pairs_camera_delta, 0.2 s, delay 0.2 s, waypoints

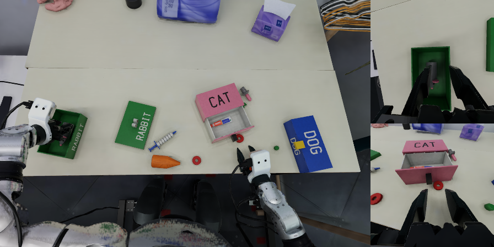R 191 85 652, -20 -66 73, 98 -21 8, 34. L -376 3 627, 10 -23 97, 97 23 -4, 35. Camera 691, 3 -27 -96

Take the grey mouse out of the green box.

R: position x=-10 y=-9 z=-3 rotation rx=+0.2 ry=-2.2 rz=-5.3 grip=-1 | L: position x=-20 y=+3 z=+0 rotation rx=+0.0 ry=-0.9 rz=-1.1 grip=+1
